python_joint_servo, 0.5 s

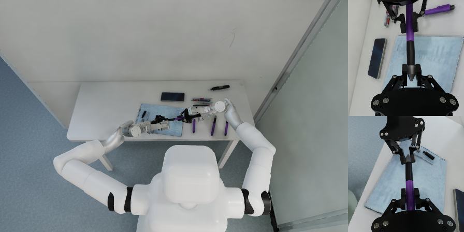R joints 68 24 -79 -54 33 -20 57, 518 18 111, 1 88 -47, 89 20 40, 14. L joints -71 63 94 -106 -26 7 -13, 498 101 109, 56 -66 -51, -77 -17 -62, 14. Camera -152 49 1179, 54 0 -84, 2 -100 1
right.servo_j([1.192, 0.424, -1.373, -0.950, 0.570, -0.346, 0.989])
right.gripper.move(0.014)
left.servo_j([-1.244, 1.092, 1.646, -1.845, -0.458, 0.126, -0.226])
left.gripper.move(0.014)

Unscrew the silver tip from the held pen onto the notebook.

right.servo_j([1.153, 0.497, -1.377, -1.073, 0.442, -0.436, 0.802])
right.gripper.move(0.000)
left.servo_j([-1.279, 1.063, 1.619, -1.777, -0.605, 0.154, -0.385])
left.gripper.move(0.000)
